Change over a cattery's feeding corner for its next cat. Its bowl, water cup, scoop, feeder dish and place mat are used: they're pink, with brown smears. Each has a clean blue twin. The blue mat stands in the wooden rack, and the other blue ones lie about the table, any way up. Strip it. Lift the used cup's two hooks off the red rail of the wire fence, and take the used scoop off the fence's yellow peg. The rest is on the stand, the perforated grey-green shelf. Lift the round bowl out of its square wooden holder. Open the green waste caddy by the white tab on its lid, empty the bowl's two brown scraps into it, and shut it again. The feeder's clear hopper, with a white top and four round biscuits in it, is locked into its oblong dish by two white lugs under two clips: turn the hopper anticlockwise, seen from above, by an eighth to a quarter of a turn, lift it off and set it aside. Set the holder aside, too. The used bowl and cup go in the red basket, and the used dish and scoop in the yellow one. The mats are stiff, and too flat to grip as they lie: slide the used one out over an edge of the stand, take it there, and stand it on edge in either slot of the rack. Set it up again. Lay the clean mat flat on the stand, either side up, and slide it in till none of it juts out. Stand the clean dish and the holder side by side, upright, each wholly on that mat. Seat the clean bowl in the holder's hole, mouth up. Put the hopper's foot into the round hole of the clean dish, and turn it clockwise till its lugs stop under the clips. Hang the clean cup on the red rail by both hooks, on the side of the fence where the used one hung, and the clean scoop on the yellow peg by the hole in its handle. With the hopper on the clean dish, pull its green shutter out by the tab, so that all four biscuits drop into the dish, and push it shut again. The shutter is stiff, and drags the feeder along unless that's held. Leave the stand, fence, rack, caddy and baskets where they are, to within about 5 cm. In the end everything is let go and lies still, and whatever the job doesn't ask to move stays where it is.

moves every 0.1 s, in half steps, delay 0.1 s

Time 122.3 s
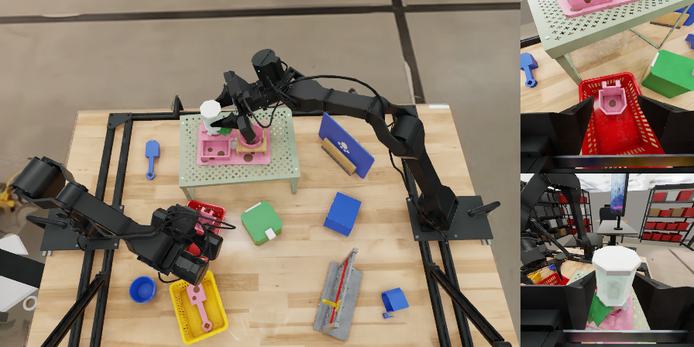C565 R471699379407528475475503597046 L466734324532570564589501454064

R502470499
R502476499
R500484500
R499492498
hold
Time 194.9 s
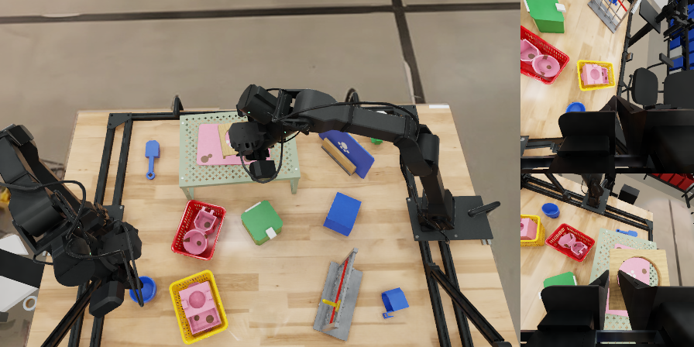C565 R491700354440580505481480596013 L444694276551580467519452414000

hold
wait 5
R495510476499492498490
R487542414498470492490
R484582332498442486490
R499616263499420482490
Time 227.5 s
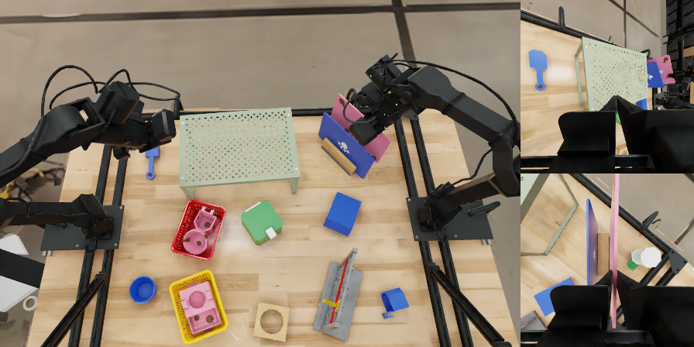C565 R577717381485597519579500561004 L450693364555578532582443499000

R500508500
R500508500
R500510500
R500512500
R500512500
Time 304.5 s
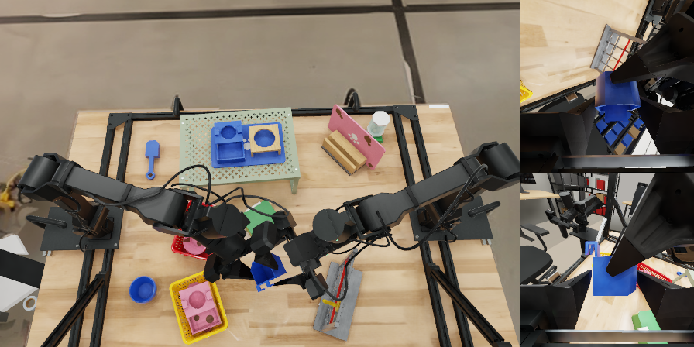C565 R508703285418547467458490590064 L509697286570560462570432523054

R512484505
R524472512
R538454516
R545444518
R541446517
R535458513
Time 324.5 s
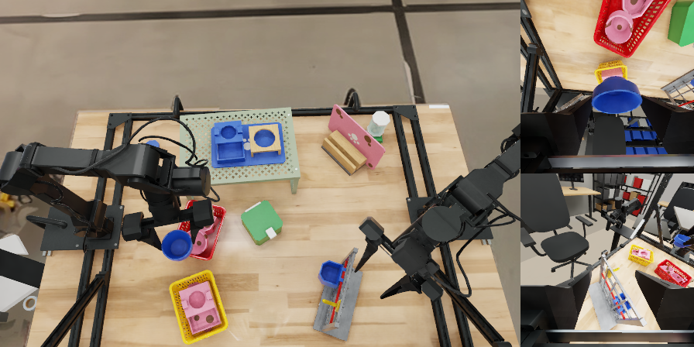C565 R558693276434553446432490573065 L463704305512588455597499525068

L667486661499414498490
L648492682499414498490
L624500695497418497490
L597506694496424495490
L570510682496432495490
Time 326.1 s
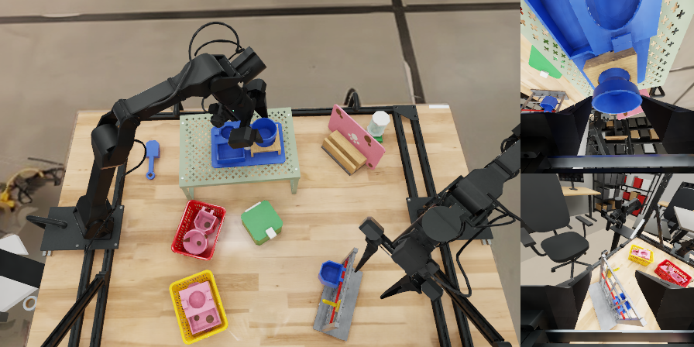C565 R558693276434553446432490573065 L505707378549587492520498598068

L501512502
L499510502
L498510501
L500510500
L502510499
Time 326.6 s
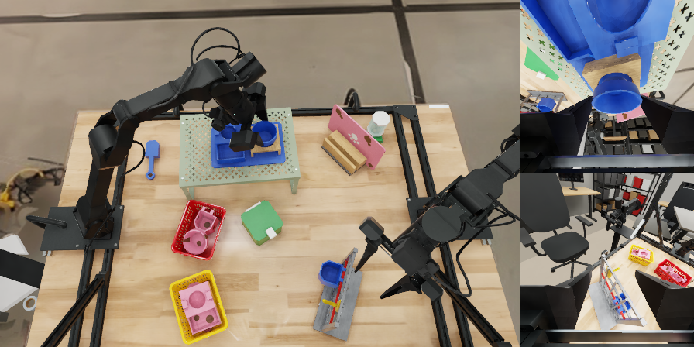C565 R558693276434553446432490573065 L505710378549587492518498598068

L502508499
L501510502
L500506500
L500506500
L501506502
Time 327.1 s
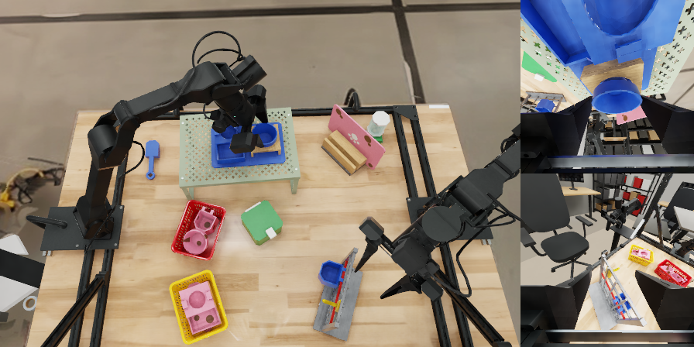C565 R558693276434553446432490573065 L505712378549587492518498598068

L501508502
L501510502
L499510498
L499506498
hold
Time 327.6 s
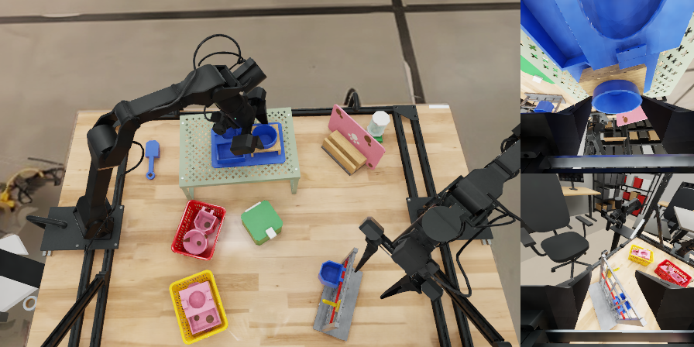C565 R558693276434553446432490573065 L505714378549587493518498598068

hold
hold
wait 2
L500500500500500500514
L500502500500500500512
L500500500500500500511
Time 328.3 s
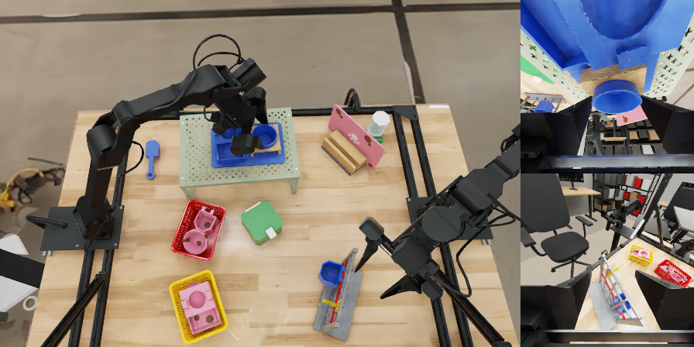C565 R558693276434553446432490573065 L505715378549587493518498598073

hold
hold
hold
hold
L494482502
L488462501
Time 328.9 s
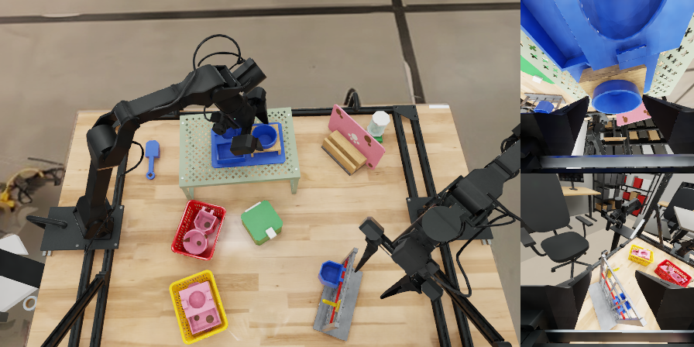C565 R558693276434553446432490573065 L505714378549587493518498598079

L486458502
L486466502
L492476500
L494486500
L488488501504504499483
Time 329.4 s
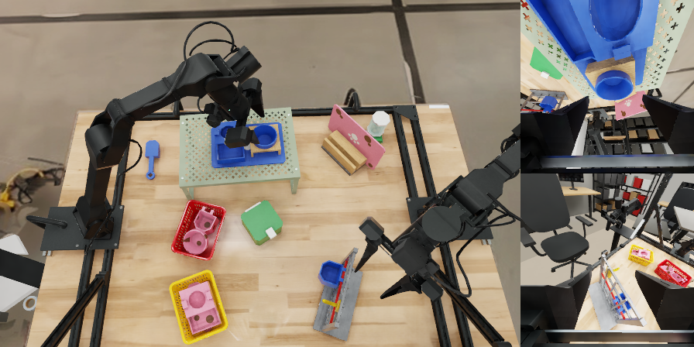C565 R558693276434553446432490573065 L503706379549587493518498598079

L481486499510510499483
L475490499516514499469
L473492502518516499478
L473492500518518499487
L471492500520518498491
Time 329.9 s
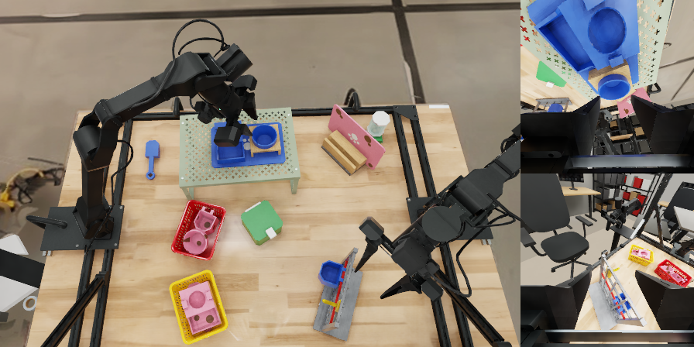C565 R558693276434553446432490573065 L498703379550587497528487595044

L471494500523518500493
L477496500517516501500
L475496501517516501500
L473496500521520500500
L477500499517516501500
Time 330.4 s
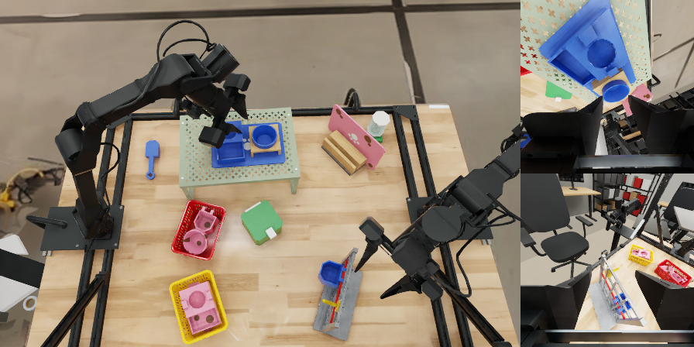C565 R558693276434553446432490573065 L492701379550587503542473586037

L477500499517516501500
L473502502521518502500
L477500499519518501500
L477502500520518503500
L473504500521520502500
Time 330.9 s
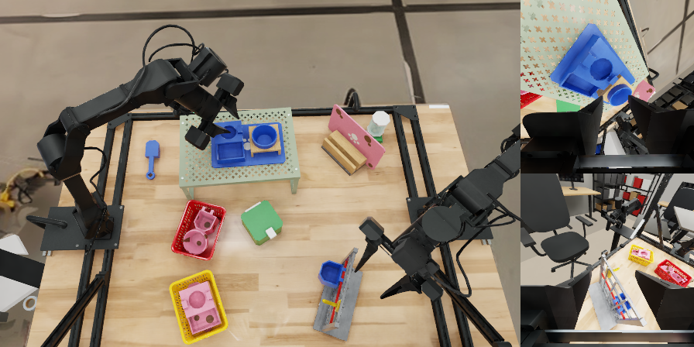C565 R558693276434553446432490573065 L486700379551586509555460573037

L479502500518518503500
L478502502520518503500
L473504502524522503500
L479506498518518503500
L479506500518518505500
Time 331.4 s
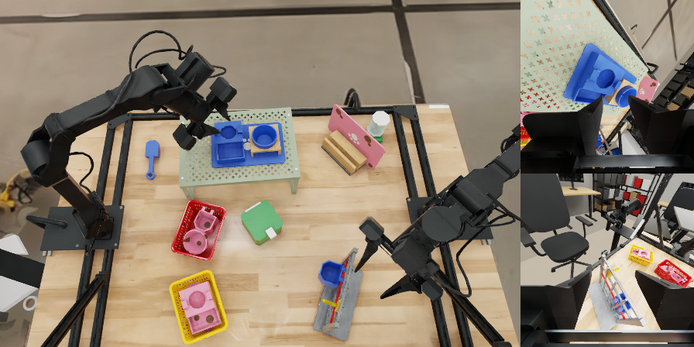C565 R558693276434553446432490573065 L481700379551585514568450554037

L475504501523520506500
L479504500518518505500
L481504499521518506500
L475508501525522507500
L482506501518518505500
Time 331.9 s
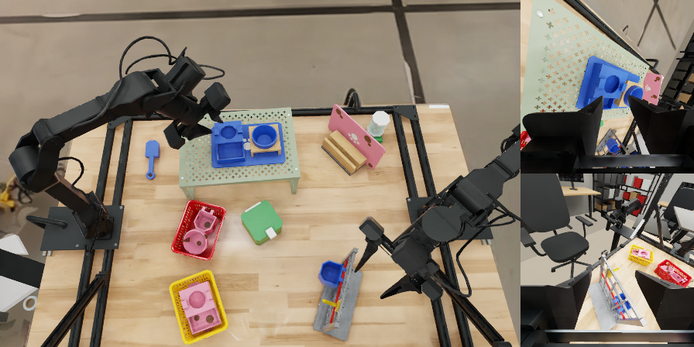C565 R558693276434553446432490573065 L476700378550584520577446534037

L481508499516518506500
L477508499521520508500
L483506499519516507500
L482508503519516507500
L476510503522522510500
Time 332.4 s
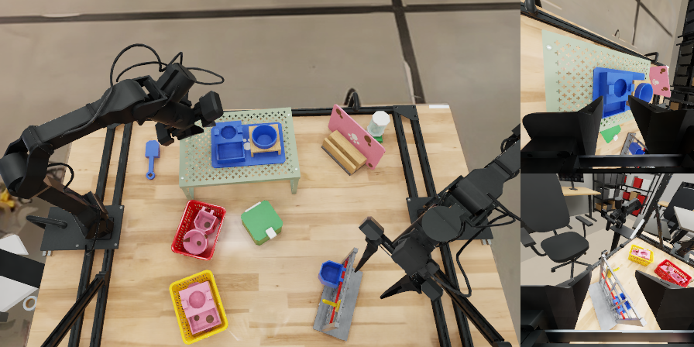C565 R558693276434553446432490573065 L472701378549583526584447512037

L471512500527528515500
L473512502527526513500
L484506501517516508500
L485508500517514508500
L482508501517516509500
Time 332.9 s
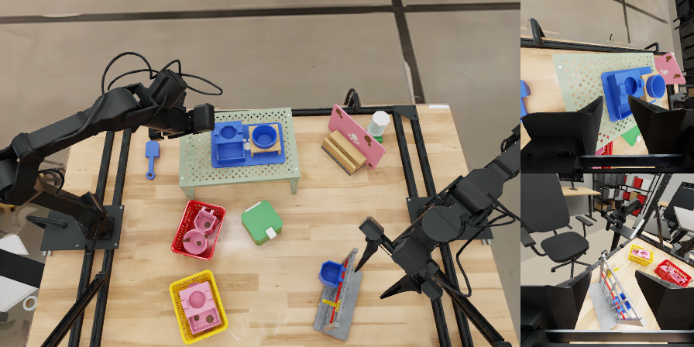C565 R558693276434553446432490573065 L467703378548582531588454486037

L482510501518516511500
L484508501517516509500
L484508501515514510500
L487508500513514509500
L488506501513512509500
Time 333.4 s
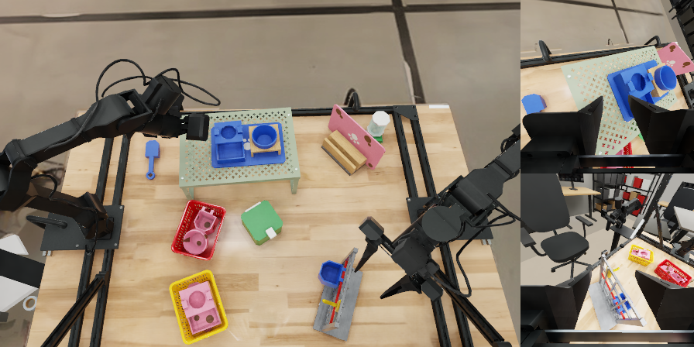C565 R558693276434553446432490573065 L463704377546581536588465468037

L488508501511510507500
L490506501511510507500
L491506498509510508500
L490504501511510507500
L490506501510508505500
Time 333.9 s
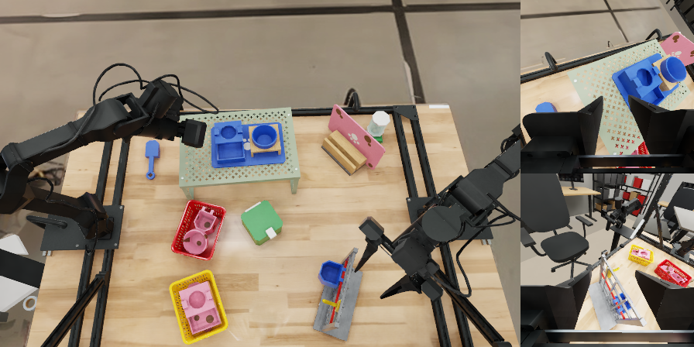C565 R558693276434553446432490573065 L461706377544581539586474457037

L492506500507506504500
L493506498506508507500
L492504500509508508500
L490506501509508508500
L490506501509510508500
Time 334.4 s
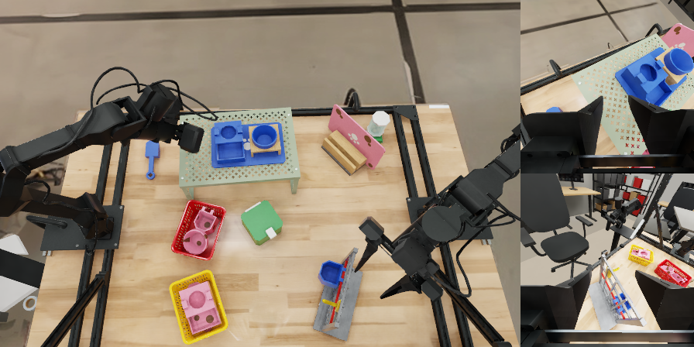C565 R558693276434553446432490573065 L459707377543580542584481449037

L492506500509510508500
L491508498509508508500
L494504500505504503500
hold
hold
